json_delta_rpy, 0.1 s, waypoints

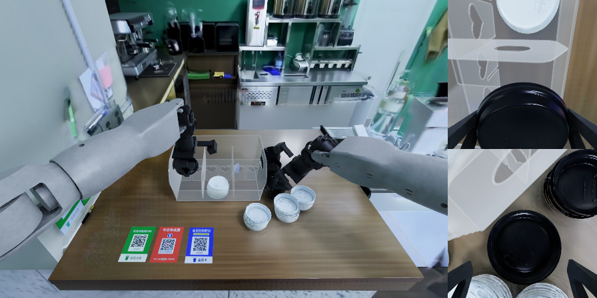R 733 -151 89, 33 38 -87, 71 -70 -4, 89. L 752 184 140, 12 0 -99, -99 1 -12, 80. Base. Camera 155 60 635, 81 0 -58, 0 -100 0

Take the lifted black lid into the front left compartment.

{"right": {"position": {"x": 1.7, "y": 0.6, "z": -1.1}, "rotation": {"roll": 0.2, "pitch": 0.1, "yaw": -0.1}, "grip": 1.00}, "left": {"position": {"x": 1.1, "y": 0.9, "z": -0.1}, "rotation": {"roll": -0.2, "pitch": 0.6, "yaw": -0.3}, "grip": 0.82}}
